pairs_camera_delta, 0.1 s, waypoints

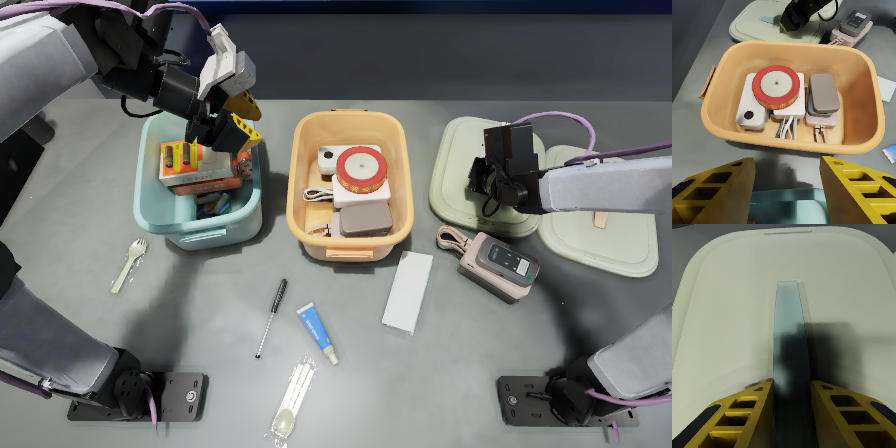R 330 -106 696, 27 -26 93, 94 28 -19, 25. L -127 -151 498, 77 22 61, 13 87 -48, 45. Camera 608, 0 -49 -87

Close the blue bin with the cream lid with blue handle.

R: position x=+1 y=-13 z=-6 rotation rx=+3.6 ry=+0.4 rz=+0.7 grip=-25 | L: position x=-1 y=+1 z=+2 rotation rx=-0.4 ry=-0.5 rz=+0.1 grip=-1
